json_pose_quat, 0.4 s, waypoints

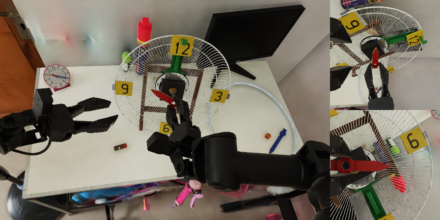R 512 -195 229, 94 -1 -35, 30 -50 81, 31. L 476 16 280, 35 -86 -36, -93 -37 0, 45. Camera 158 -11 893, 44 -20 -87, -15 -98 14
{"right": {"position": [0.512, -0.195, 0.229], "rotation": [0.286, 0.714, 0.408, 0.492], "gripper": 0.031}, "left": {"position": [0.476, 0.016, 0.280], "rotation": [0.315, 0.683, -0.462, 0.469], "gripper": 0.045}}

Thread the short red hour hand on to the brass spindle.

{"right": {"position": [0.518, -0.195, 0.235], "rotation": [0.290, 0.708, 0.403, 0.503], "gripper": 0.000}, "left": {"position": [0.476, 0.016, 0.279]}}
